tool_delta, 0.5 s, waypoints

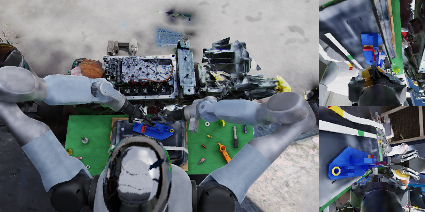R -28 1100 391, -87 48 6, -47 -87 16, 13. L -22 1069 353, 70 67 -25, 33 1 94, 6. Camera 1726, 1 92 38, 100 -1 0

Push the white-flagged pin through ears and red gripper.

R504500501500501500487 L500500500500500500494
